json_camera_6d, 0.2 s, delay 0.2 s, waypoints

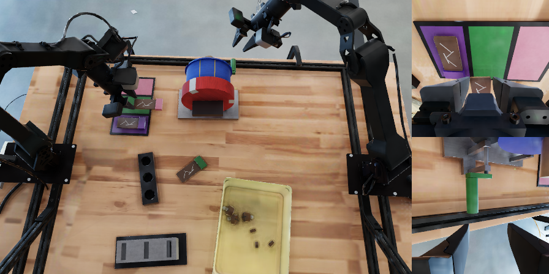R 103 -276 908, -55 46 70, -83 -22 -51, 35. L -225 -108 921, 39 42 82, 7 -90 43, 33. Camera 863, -1 -37 -93
{"right": {"position": [0.103, -0.276, 0.908], "rotation": [0.082, 0.862, -0.501, -0.833, -0.217, -0.509], "gripper": 0.035}, "left": {"position": [-0.225, -0.108, 0.921], "rotation": [-0.918, 0.110, 0.381, 0.071, -0.900, 0.430], "gripper": 0.033}}

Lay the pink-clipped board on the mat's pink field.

{"right": {"position": [0.103, -0.276, 0.907], "rotation": [0.083, 0.860, -0.504, -0.835, -0.216, -0.507], "gripper": 0.036}, "left": {"position": [-0.247, -0.147, 0.938], "rotation": [-0.921, 0.107, 0.375, 0.066, -0.905, 0.420], "gripper": 0.000}}
